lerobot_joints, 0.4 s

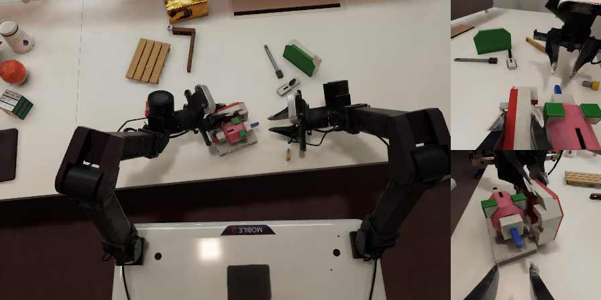R joints 10 109 51 0 -68 -58, 327 -84 65, 2 95 -32, 100 -2 1, 27. L joints -18 103 40 40 48 20, 357 54 91, 34 -90 -28, -93 -36 2, 24. Camera -36 55 902, 33 0 -95, -3 -100 -1
{"right_j1.pos": 10.1, "right_j2.pos": 109.4, "right_j3.pos": 51.2, "right_j4.pos": 0.5, "right_j5.pos": -68.4, "right_j6.pos": -58.2, "right_grip.pos": 30, "left_j1.pos": -17.6, "left_j2.pos": 103.4, "left_j3.pos": 40.2, "left_j4.pos": 39.5, "left_j5.pos": 48.1, "left_j6.pos": 20.0, "left_grip.pos": 27}

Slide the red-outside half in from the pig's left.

{"right_j1.pos": 10.1, "right_j2.pos": 109.4, "right_j3.pos": 51.2, "right_j4.pos": 0.5, "right_j5.pos": -68.4, "right_j6.pos": -58.2, "right_grip.pos": 32, "left_j1.pos": -17.8, "left_j2.pos": 103.0, "left_j3.pos": 40.2, "left_j4.pos": 40.8, "left_j5.pos": 49.1, "left_j6.pos": 19.7, "left_grip.pos": 0}
